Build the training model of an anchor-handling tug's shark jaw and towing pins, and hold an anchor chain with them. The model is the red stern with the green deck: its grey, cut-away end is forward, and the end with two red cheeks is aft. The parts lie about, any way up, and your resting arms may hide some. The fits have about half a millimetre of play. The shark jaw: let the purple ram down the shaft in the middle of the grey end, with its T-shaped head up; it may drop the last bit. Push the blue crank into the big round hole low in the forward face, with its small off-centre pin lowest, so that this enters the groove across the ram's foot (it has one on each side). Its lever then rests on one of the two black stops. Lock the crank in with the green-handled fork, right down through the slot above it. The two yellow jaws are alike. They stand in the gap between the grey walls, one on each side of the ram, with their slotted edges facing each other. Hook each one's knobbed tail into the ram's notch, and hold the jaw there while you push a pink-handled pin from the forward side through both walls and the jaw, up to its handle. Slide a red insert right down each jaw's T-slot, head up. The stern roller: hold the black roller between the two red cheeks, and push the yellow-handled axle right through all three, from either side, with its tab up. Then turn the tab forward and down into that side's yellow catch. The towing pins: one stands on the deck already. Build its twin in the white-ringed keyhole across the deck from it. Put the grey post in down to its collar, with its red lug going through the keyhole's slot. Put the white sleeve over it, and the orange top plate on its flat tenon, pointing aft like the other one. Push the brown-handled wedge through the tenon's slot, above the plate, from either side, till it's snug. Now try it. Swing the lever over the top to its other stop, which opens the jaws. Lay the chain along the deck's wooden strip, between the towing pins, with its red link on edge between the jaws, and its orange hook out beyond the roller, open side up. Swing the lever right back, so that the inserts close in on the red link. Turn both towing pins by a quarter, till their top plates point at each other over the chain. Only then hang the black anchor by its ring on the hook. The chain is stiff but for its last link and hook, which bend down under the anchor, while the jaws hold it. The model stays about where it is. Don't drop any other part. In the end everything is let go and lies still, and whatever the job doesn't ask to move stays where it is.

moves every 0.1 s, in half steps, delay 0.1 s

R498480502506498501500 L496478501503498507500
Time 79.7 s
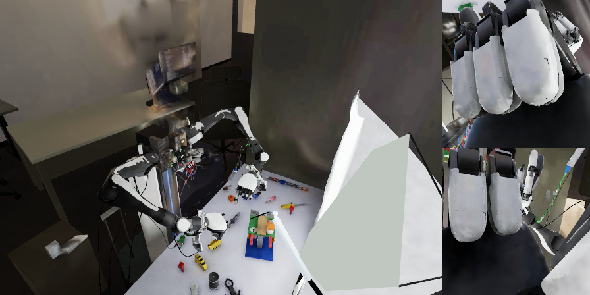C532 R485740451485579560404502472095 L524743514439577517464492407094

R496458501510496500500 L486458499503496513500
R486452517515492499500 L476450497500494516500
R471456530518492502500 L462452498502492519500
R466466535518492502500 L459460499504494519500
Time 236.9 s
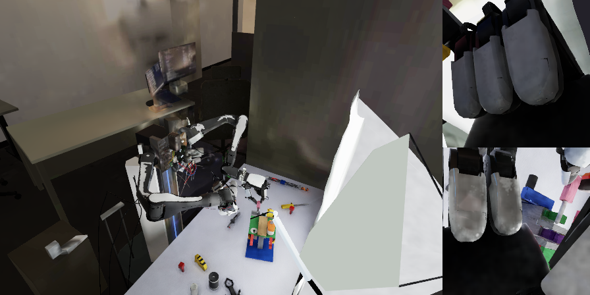C532 R510719499548498588508400494089 L547738498506561421594470484014

hold
L500500498
L499500496
L499500494
L497500493
L498500491500500498490
L498500491
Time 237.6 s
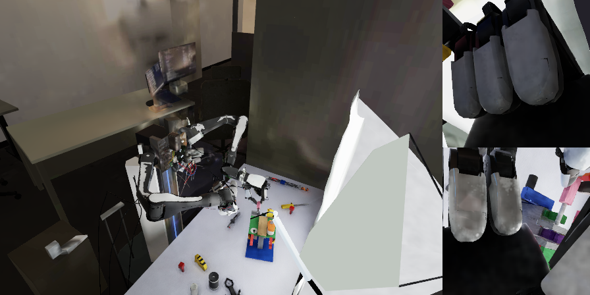C532 R510719499548498588508400494089 L547738497506561421594470484014

L498500491
L498500491
L499500496
hold
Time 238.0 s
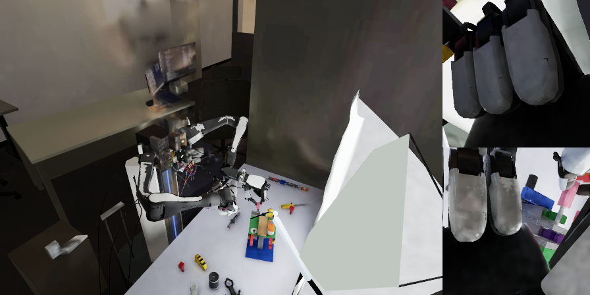C532 R510719499548498588508400494089 L547739496506561421594470484014

hold
hold
R502502492503506505460
R505504487504512509460
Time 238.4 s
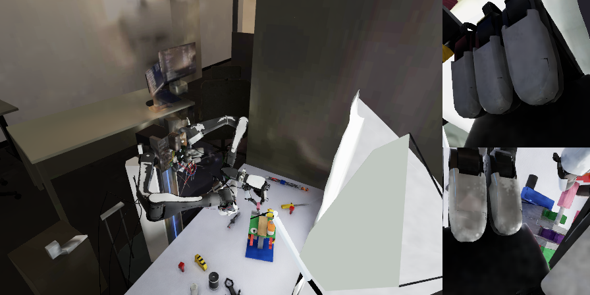C532 R510719499548498588508400494085 L547739495506561421594470484014

R507506485507518514460
R507510485510520519471
R510512482512524521483
R511512478513528523493
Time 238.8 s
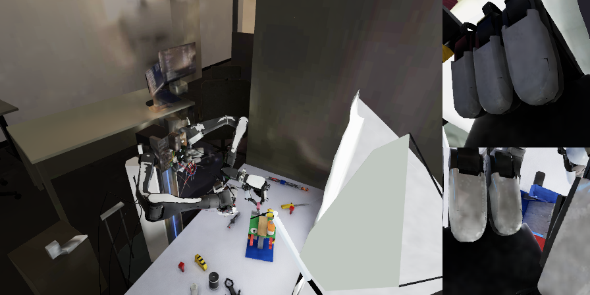C532 R511720498555498583515402488042 L547739495506561421594470484014

R509514475513528525500
R510516474511528525500
R510516472511528525500
R508516471513526525500
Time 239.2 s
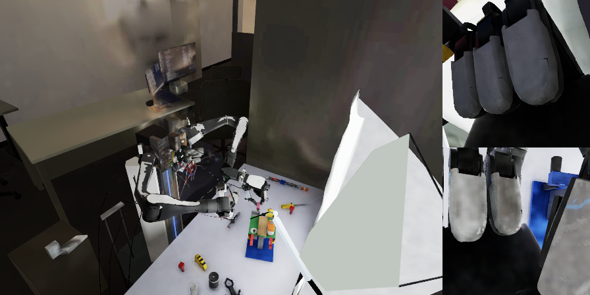C532 R514722494572503569529408474036 L547739495506561421594470484014

R507518469513528525500
R507522467511528525500
R508522465509528524500
R508522465511528525500
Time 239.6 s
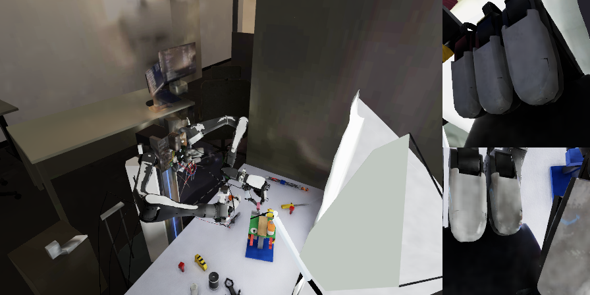C532 R515725490582511556539417460036 L547739495506561421594470484014

R506520462511528525500
R504524462510528527500
R503524460511528525500
R501524459509528524500
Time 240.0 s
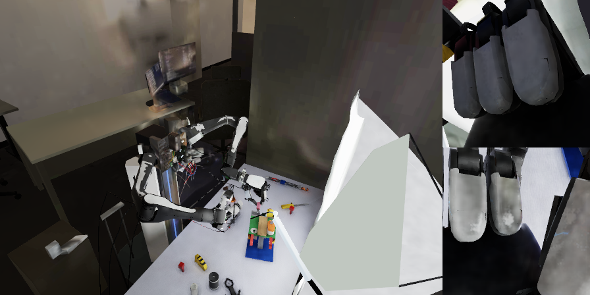C532 R517728484588521542543426448036 L547739495506561421594470484014

R499526457509528526500
R499526459511528525500
R497526458511528525500
R495528456509528526500
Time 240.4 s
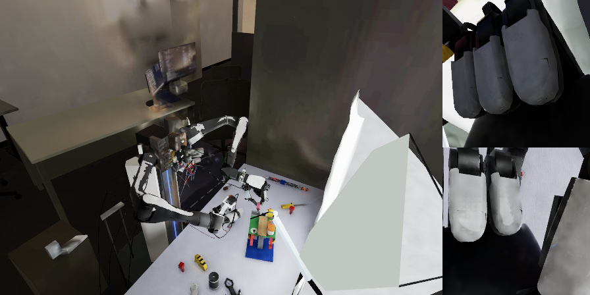C532 R517733477589536526544441433036 L547739495506561421594470484014

R494528454509528526500
R493528456509528524500
R489528455509528524500
R489528455509528524500
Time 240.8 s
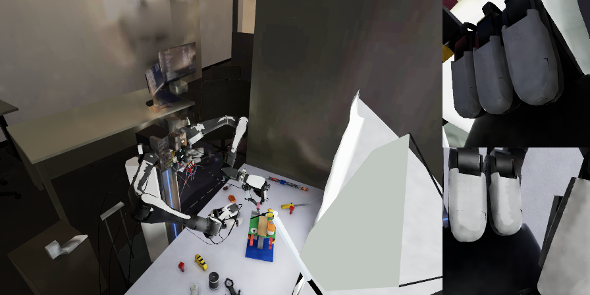C532 R516738469585551513540453421036 L547739495506561421594470484014

R488528452509528526500
R486526452510528527500
R484526453511528525500
R482526453509528524500
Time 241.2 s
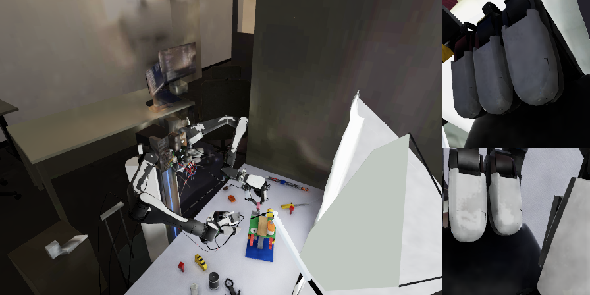C532 R514743462576565502531466411036 L547739495506561421594470484014

R477526454509528524500
R477524454509528524500
R475524454509528524500
R475524454509528524500
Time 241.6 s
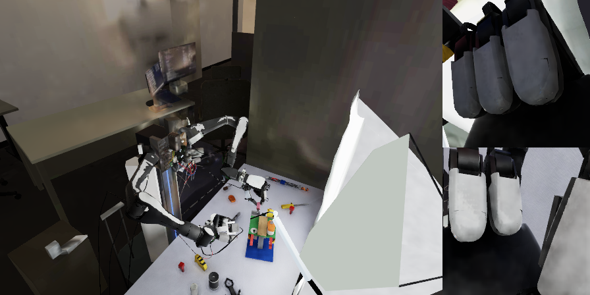C532 R510748454562578494519478404036 L547739495506561421594470484014

R473522453511528525500
R471522455511528525500
R471520455509528524500
R469520454509528524500
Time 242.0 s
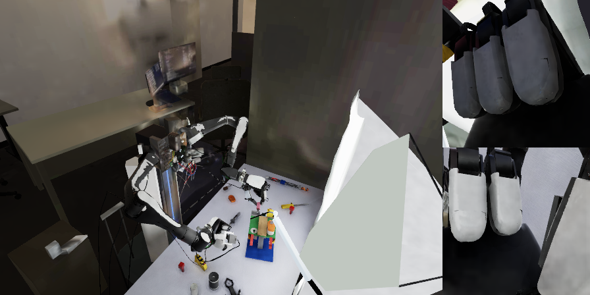C532 R505753447546588490503488401036 L547739495506561421594470484014

R469516456509528523500
R467516456509528524500
R465514455511528525500
R465512455511530523500
